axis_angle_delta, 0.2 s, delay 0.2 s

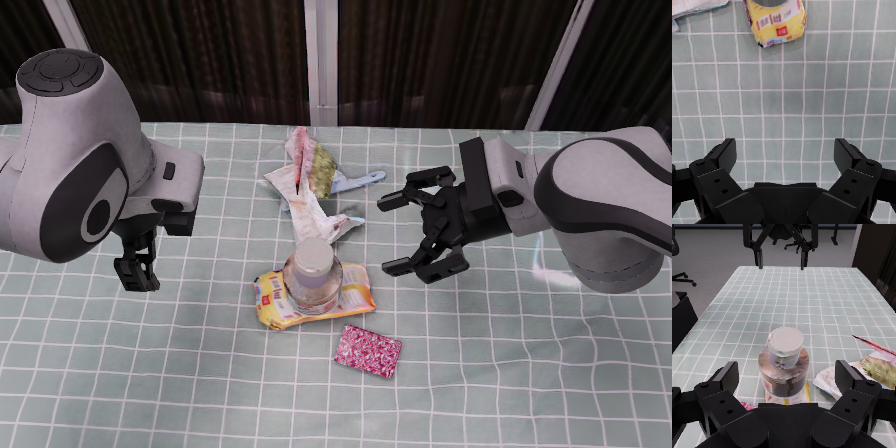R 478 -117 185, -9 87 -48, 99 10 0, 85. L 442 174 170, 0 0 -100, -100 -1 0, 85. Camera 84 -80 887, 50 3 -86, 7 -100 0

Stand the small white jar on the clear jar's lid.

done
